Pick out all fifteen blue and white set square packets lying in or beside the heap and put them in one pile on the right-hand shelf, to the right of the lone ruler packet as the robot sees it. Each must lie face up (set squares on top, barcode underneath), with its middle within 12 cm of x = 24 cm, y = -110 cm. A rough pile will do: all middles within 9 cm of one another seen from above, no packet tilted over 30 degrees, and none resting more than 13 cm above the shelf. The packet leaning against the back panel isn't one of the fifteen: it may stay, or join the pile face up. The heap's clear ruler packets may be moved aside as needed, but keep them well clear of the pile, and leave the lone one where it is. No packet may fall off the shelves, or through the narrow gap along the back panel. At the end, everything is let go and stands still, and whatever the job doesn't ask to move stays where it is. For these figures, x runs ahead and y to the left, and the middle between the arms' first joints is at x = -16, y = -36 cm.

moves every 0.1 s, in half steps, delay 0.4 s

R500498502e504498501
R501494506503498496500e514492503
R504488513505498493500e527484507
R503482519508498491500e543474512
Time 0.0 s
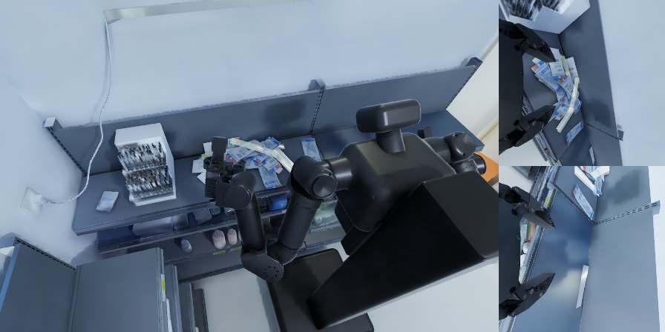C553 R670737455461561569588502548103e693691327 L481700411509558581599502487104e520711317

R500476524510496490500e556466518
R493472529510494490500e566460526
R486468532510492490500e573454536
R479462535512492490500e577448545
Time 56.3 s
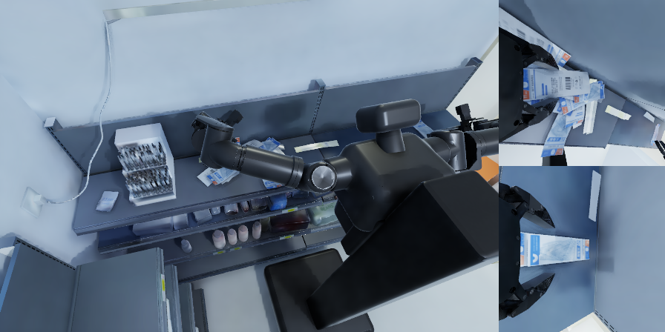C553 R754753500483578560595498530104e734650400 L494744459547585523562487422076e477641372

R488448455 L514438456
R487448451 L516436458
R486448453 L516438468507500497490
R491468472 L516450491509500497490
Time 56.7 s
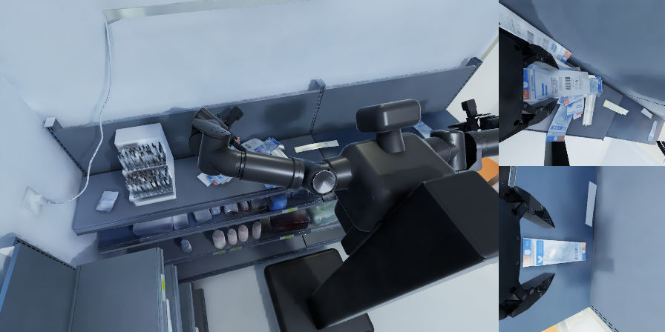C553 R753743495482578561595498530104e734642393 L495735452546586521562486423076e476641363

R496488491 L506466501
R494500497 L495482503
R496500497 L498496502
hold
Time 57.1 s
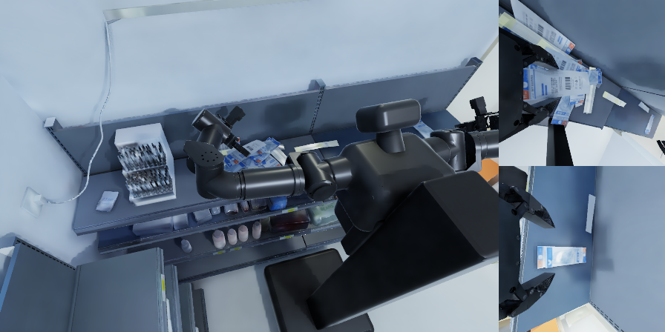C553 R751734487483578561595498530104e733635385 L498727444548585522562486423076e475645350

hold
hold
hold
hold
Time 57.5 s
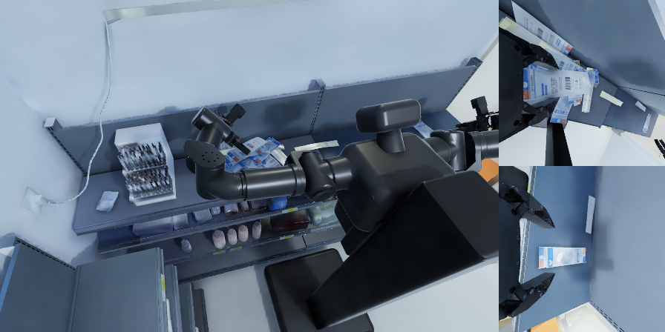C553 R751734486482578561595498530104e733634384 L497724444547585523562487422076e476645348

hold
L508504501501500496490e500508500
L529516507504500489490e498524500
L563532513509498475490e496548497
L596542520513498462490e496570497
L629542530517496452490e500590502
L655532540521494443490e505604507
L679514547522492435490e513618517
L692496549519490430490e524624525
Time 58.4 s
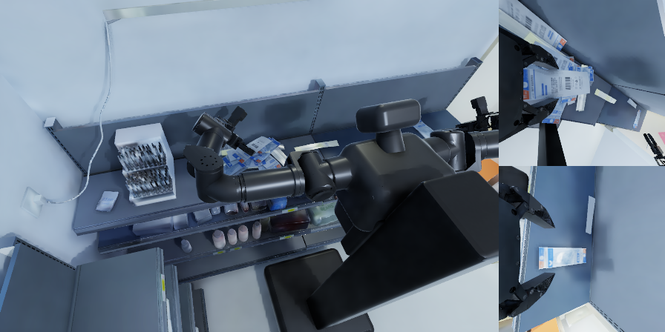C553 R751734486482578561595499530104e733634384 L509729447559575529560483422076e475652349

L701480549515488428490e534626537
L700454553512486425490e546622549
L693442545505486428490e555616557
L682436537500488433490e564604562
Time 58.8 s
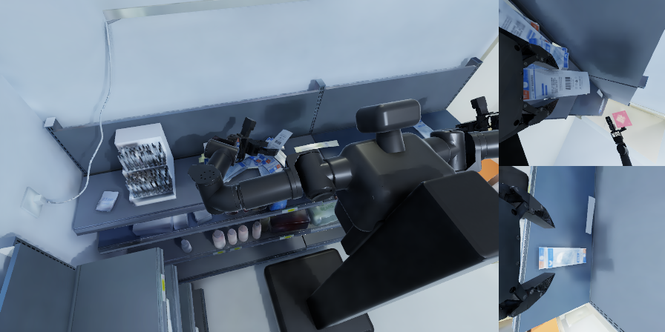C553 R751734486482578561595499530104e733634384 L542732456582539542555469422076e478673351

L672434527495490436490e569592565
L657440518490492443490e571578568
L641452507484496452490e570562564
L622462500484500463490e563546556
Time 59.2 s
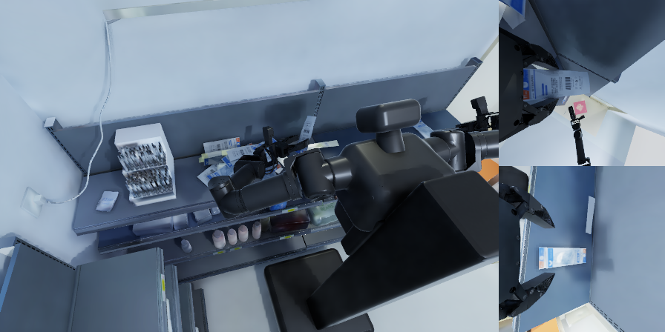C553 R751734486482578561595499530104e733634384 L583720468583489555542445427076e489697362

L603470494487502471490e554534548
L576480494489502482490e542522536
L546490494494502491490e524512523
L521494498e510506510
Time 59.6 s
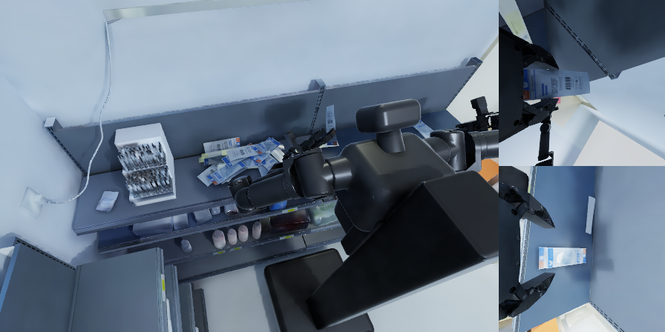C553 R751734486482578561595499530104e733634384 L608712470573471561525428436076e501709373

L508496499
hold
hold
hold
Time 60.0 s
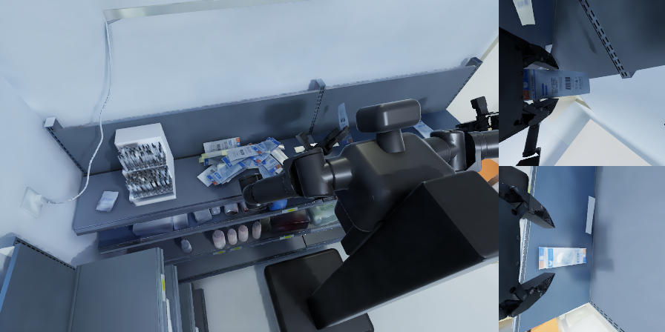C553 R751734486482578561595499530104e733634384 L615710469572468562520424438076e506712377

R466508508501496508500e503506507
R375526526503484529500e506524525
R257538539507470560500e509550550
R163528532509460587500e507574572
R281516509502474555500e503550549
R268488492503472562500e498558555
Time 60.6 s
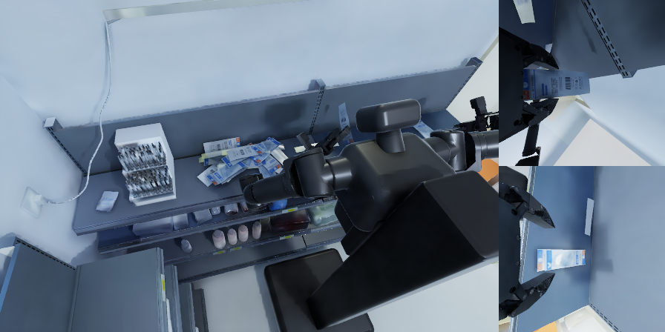C553 R733736490466572561592512537104e733638388 L616710469572468562519424438076e506712378

R203438480505470594500e489584573
R269462472502474567500e490568557
R310444459500480565500e482568554
R298396457500484589500e470586566
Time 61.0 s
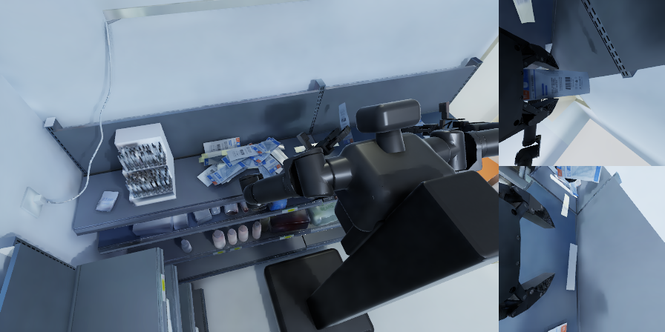C553 R689735494430546555572545553104e734648397 L616710469572468562519424438076e506712378

R281386432494478599500e456602575
R350408440492488578500e455586559
R403434454492494557500e460566541
R445464470494496533500e473540526
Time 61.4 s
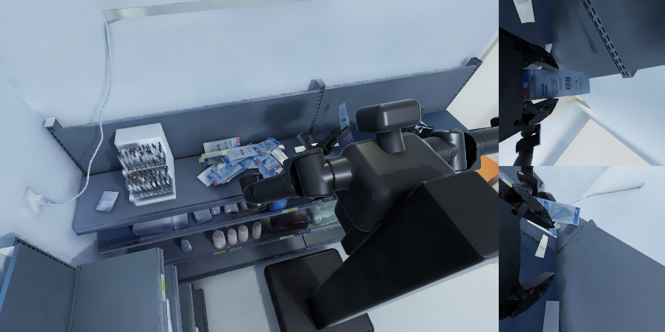C553 R635716486409486540516576564104e729664410 L616710469572468562519424438076e506712378

R478490486498498512500e488516510
R494500497
hold
hold
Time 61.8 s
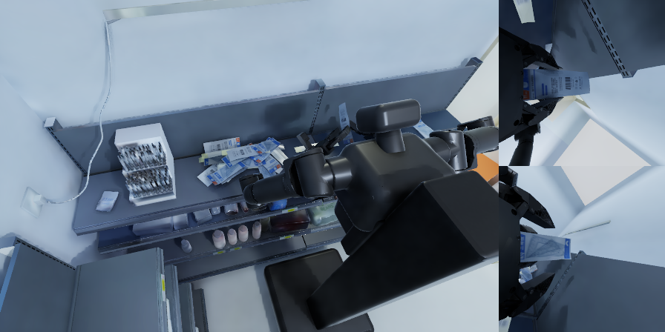C553 R618704478418457537486578560104e723676418 L616710469572468562519424438076e506712378

hold
R486500499
R476498498
R474496497
R474496497
R472496499
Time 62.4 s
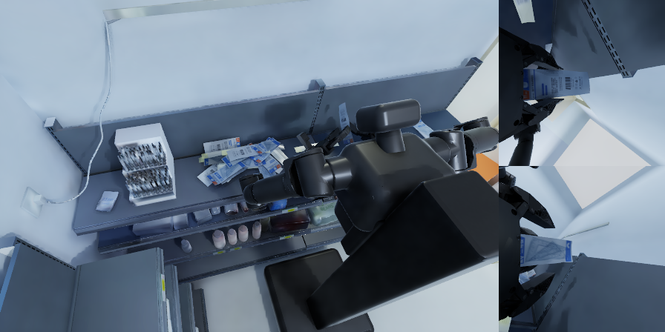C553 R617704478418456537486578560104e722678420 L616710469572468562519424438076e506712378

R474496497
R484498497500498500460
R492500499500500500460
R496502499500500500464
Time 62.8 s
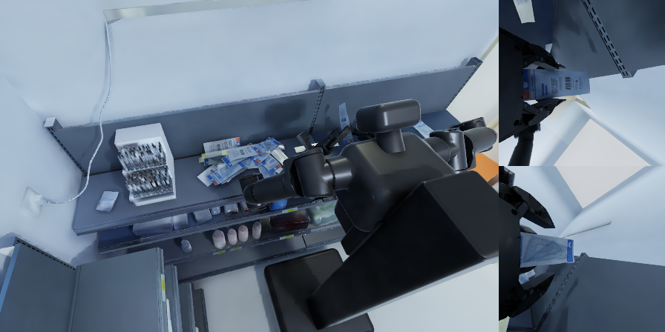C553 R611703477418456537486578560104e720679421 L616710469572468562519424438076e506712378

R496502499498500500480
R496502497498498500489
R498502498498498500488
R498502498500500500488
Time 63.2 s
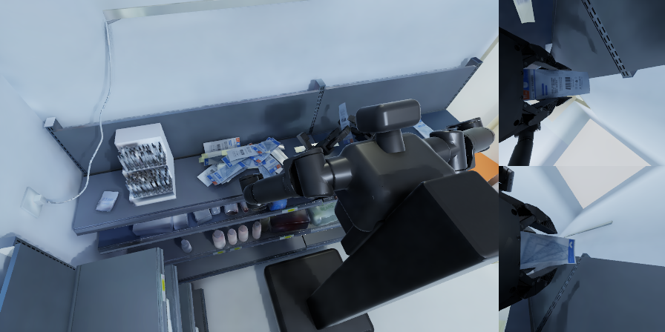C553 R610703477418456537486578561075e719680422 L616710469572468562519424438076e506712378

hold
L498500500500500500528
L496498497500500500528
L496498499500500500523
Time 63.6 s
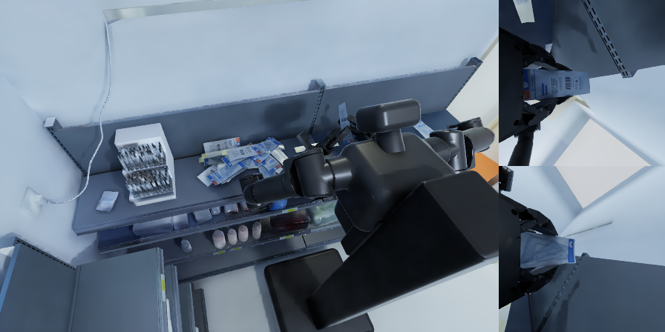C553 R610703477418456537486578560075e719680422 L616710469572468562519424438076e506712378

L494500499500498500510
R515482505 L472482495
R533464508 L453466491
R550444515 L433452488
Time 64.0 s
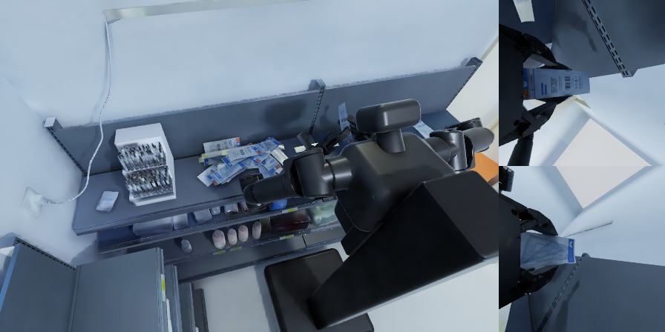C553 R609703477418456537485578561075e720680422 L616709469572468562519424438100e505711377

R556434516 L426444484
R536456513 L449466491
R513480506 L480490498
R500494500
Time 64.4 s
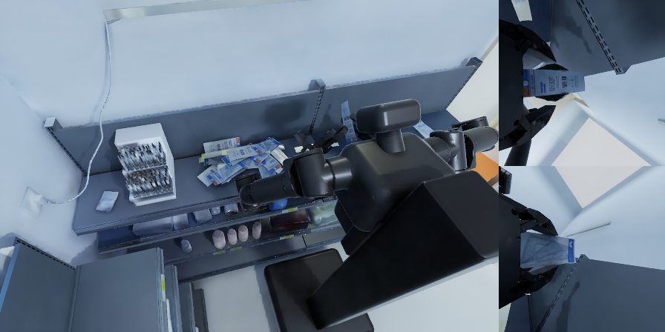C553 R616696478418457538485579559075e723675419 L607701466571468562519423439103e499707374

hold
hold
hold
R507508505501500494490e503494496
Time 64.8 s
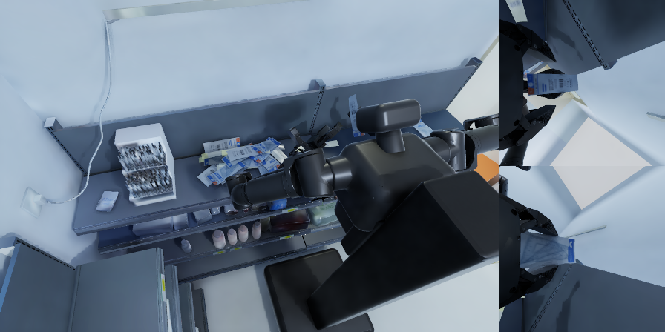C553 R619693479418456537486579560075e726670416 L603698466571468562520424438103e494703372

R525536519506500477490e510482490
R557576543511504451490e516468479
R605614570515512430490e523456465
R667642589514520411490e524448456
R738654598510528398490e526444446
R812644595506538391490e524444437
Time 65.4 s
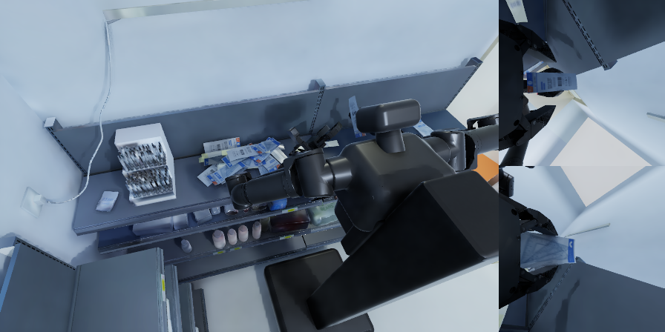C553 R623700482412469535498578563075e728666414 L603699466571468562520424438103e494703372

R709576558502528435490e513468460
R735556539499532441490e510474457
R810564518494538422490e509472449
R748532513498534445490e508476459
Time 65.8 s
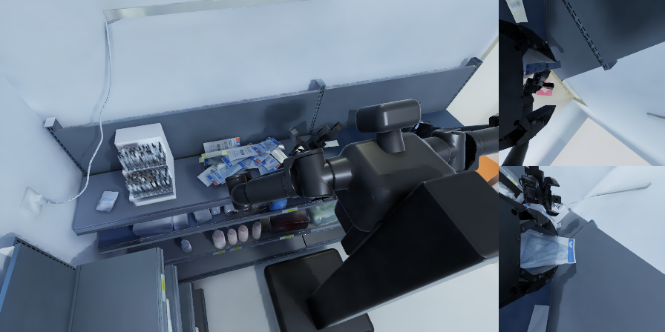C553 R667731499418530550557552563075e732657405 L603699466571468562520424438103e494703372

R711508492498530455490e504482464
R718510475493530452490e504484466
R698496471495528460490e504486468
R579494488499512486490e500494488
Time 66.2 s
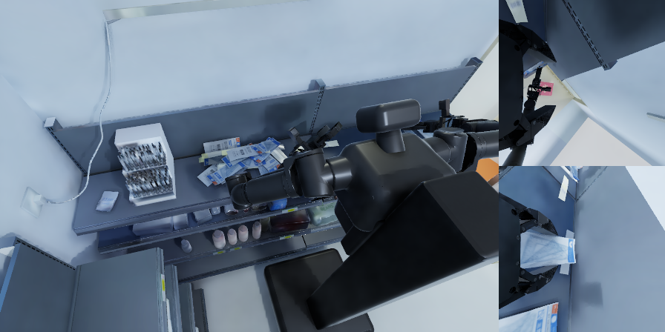C553 R720742503454562564588520544075e734651395 L603699466571468562520424438103e494703372

R514498499
hold
hold
hold
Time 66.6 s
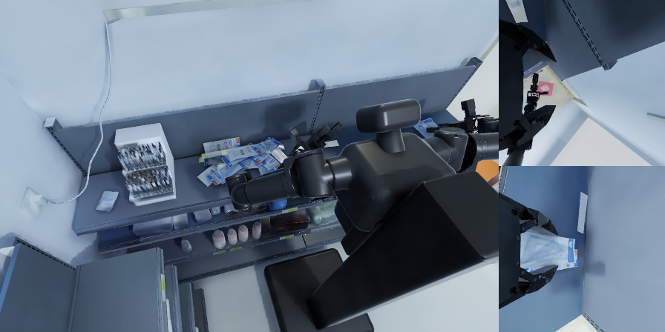C553 R748742500476571567595502532075e735648391 L603699466571468562520424438103e494703372

hold
L491504503e497496495
L472516507499496506500e488490486
L443534514497490514500e479482468
L412554516494486519500e468472452
L383568515493484527500e462460440
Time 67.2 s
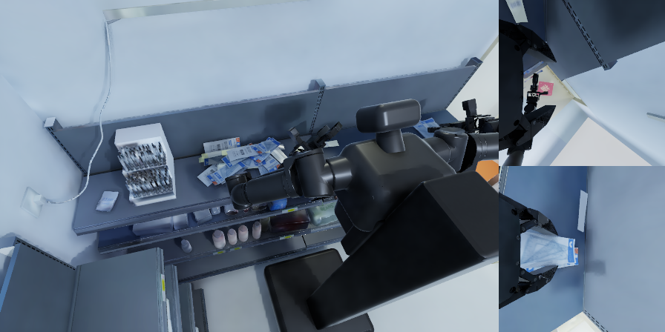C553 R748742500477571567595502531075e735648391 L602698466572468562519424438103e493702370

L362578509492484535500e458444431
L343582502492484541500e454428429
L331584490489486547500e456412431
L323582478486488554500e459394438
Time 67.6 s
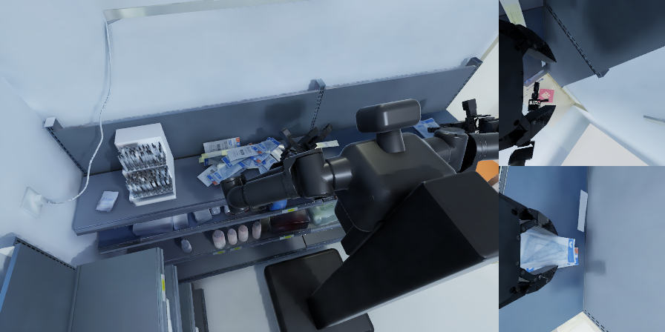C553 R748742499477571567595502531075e735648391 L587707468570478568533426442103e488696363

L323570470485494558500e462378450
L332558463483502562500e471366468
L344542463482508566500e480358488
L361516473484514566500e490356508
